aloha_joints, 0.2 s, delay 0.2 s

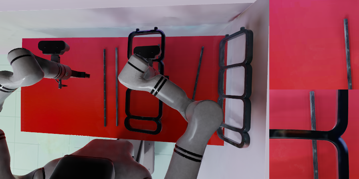R joints 73 85 -132 -73 -106 -103 235, 350 -216 117, -2 -28 -96, 0 -96 28, 15. L joints -73 -77 123 76 94 99 126, 357 155 166, 0 0 -100, -1 -100 0, 56. Camera 301 -181 858, 0 12 -99, 3 -99 -12
[-1.275, -1.338, 2.142, 1.326, 1.647, 1.730, 2.192, 0.87, 1.271, 1.476, -2.297, -1.273, -1.846, -1.801, 4.105, 0.23]

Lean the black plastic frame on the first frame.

[-1.125, -1.199, 2.038, 1.385, 1.638, 1.791, 2.325, 0.99, 1.322, 1.453, -2.507, -1.310, -1.955, -2.003, 4.140, 0.00]
